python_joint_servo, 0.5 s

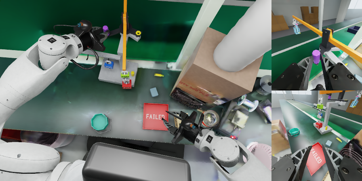R joints -136 -23 81 -126 26 1 17, 237 -96 157, 40 75 -53, 88 -47 0, 36. L joints 85 -29 -71 -111 -59 29 0, 514 214 272, 77 -39 -50, -46 -89 0, 21. Camera 107 6 907, 27 5 -96, 20 -98 0
right.servo_j([-2.366, -0.393, 1.419, -2.203, 0.448, 0.016, 0.290])
right.gripper.move(0.036)
left.servo_j([1.475, -0.509, -1.234, -1.935, -1.025, 0.507, 0.005])
left.gripper.move(0.021)

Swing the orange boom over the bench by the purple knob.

left.servo_j([1.550, -0.508, -1.248, -2.047, -1.040, 0.511, 0.097])
left.gripper.move(0.000)
